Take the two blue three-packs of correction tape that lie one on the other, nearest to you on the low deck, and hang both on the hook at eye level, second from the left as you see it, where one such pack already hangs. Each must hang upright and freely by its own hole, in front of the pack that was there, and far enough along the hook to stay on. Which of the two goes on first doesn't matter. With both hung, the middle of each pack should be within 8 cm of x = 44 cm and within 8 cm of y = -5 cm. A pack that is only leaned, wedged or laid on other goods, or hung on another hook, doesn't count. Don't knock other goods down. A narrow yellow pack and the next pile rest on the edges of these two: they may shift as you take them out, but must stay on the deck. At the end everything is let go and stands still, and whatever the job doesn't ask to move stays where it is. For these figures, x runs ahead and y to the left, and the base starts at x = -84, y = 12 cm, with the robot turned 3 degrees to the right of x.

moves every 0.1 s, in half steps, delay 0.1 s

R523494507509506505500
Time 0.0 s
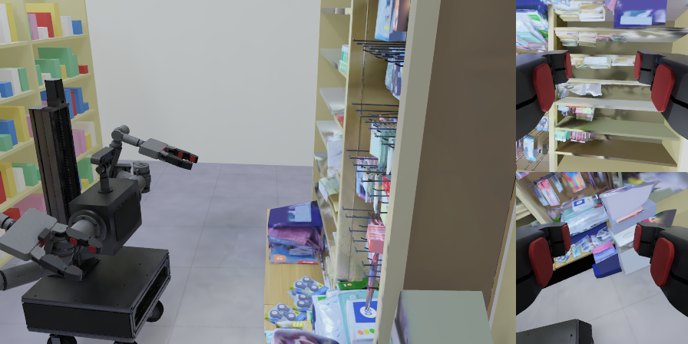C520 R355711600591539486472532409106e271711569 L413704849594531488513500599106e285730881 E500510

R546490507516512510500
R571492515524514512500
R589496525531516515500
R602508533535516517500
R610522533535516519500
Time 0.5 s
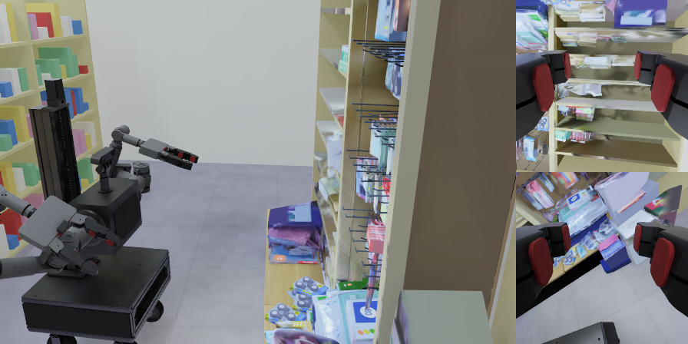C520 R374709607584552487458548423106e270698574 L413704849594531488513500599106e285730881 E500510

R610534533535516517500
R610544531535518517500
R608554528535518517500
R607560524535518517500
R596568517533518515500
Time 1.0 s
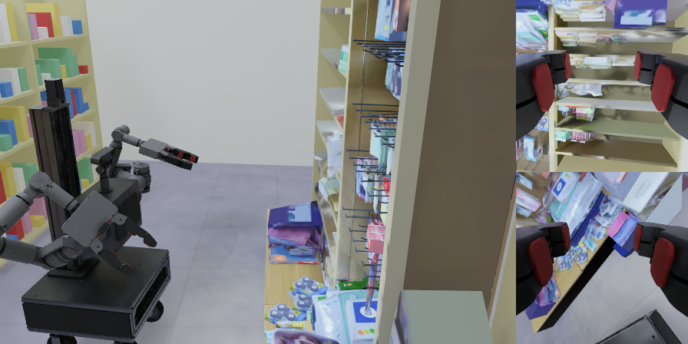C520 R403720616574567495439562450106e277678580 L413704849594531488513500599106e285730881 E500510

R587566515530518513500
R566558508522516511500e542454520
R549552503516514510500e531464519
R524528498509506505500
R505512495
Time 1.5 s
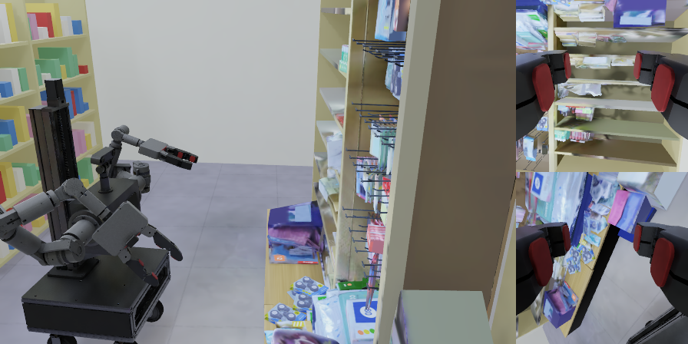C520 R420732619567574500429564470106e288668583 L412704849594531488512500599106e285730881 E500510

R499506494
R497506494
R497506496
R497506496
R499504496
hold
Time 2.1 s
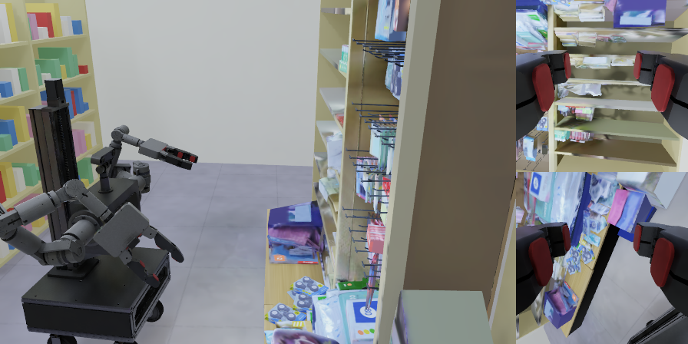C520 R420732619568574500430564470106e289666583 L412704849594531488512500599106e285729881 E500510

hold
R500486500e500482502 L500486500e500486500
R500472500e500470502 L500472500e500472500
R500464500e502464502 L500464500e500464500
R500464500e502464502 L500464500e500464500
R500466500e502464502 L500464500e500464500
R500466500e502464502 L500464500e500464500
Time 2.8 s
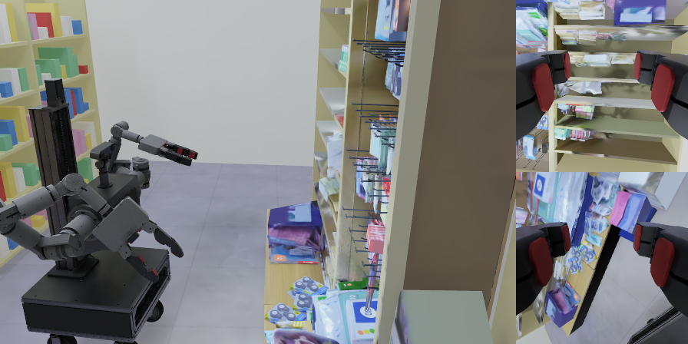C520 R420724619567574500429564470106e289660583 L412697849594531488513499599106e285723881 E500510

R500464500e502462502 L500464500e500464500
R500464500e502462500 L500464500e500464500
R500464500e502464500 L500464500e500464500
R500464500e502464502 L500464500e500464500
R500466498e500464502 L500464500e500464500
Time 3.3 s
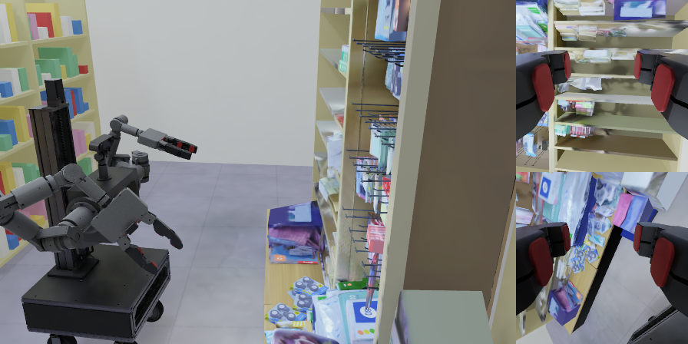C520 R420717619567574500429564470106e289652583 L412688849594531488513499599106e285715881 E500510

R500464500e502464502 L500464500e500464500
R500464500e502464502 L500464500e500464500
R500466500e502464500 L500466500e500466500
R500466500e502464500 L500464500e500466500
R500464500e502464502 L500464500e500464500
